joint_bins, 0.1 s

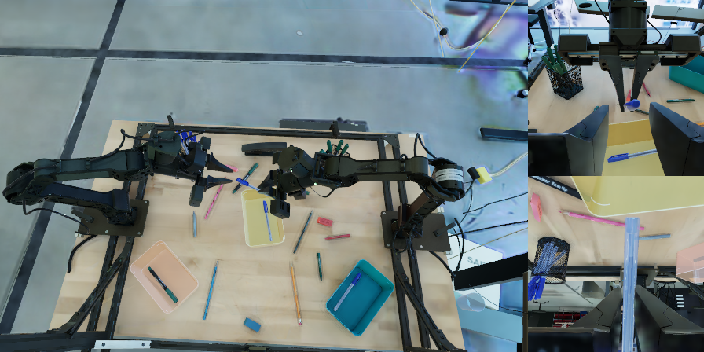R joints -8 95 68 -13 -7 174, 53 12 189, 0 76 -65, -100 0 1, 7. L joints 19 59 40 -1 17 6, 59 104 259, -1 -94 -33, -100 1 0, 27. Camera -298 -6 1039, 42 1 -91, 5 -100 1

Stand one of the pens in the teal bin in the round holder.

128 128 128 128 128 128 0 128 128 128 128 128 128 87
